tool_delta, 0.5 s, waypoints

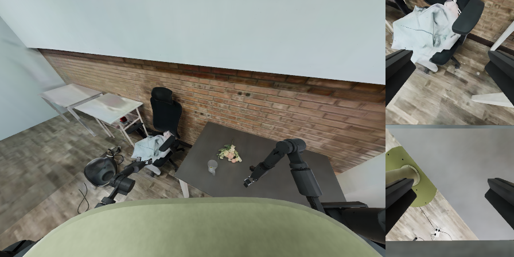R 348 729 262, -13 99 -8, 89 15 43, 78. L -403 783 468, 1 67 74, 100 -2 0, 78. Base. Camera 931, -2 69 73, 100 2 0

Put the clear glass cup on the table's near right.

R500500500 B525504522
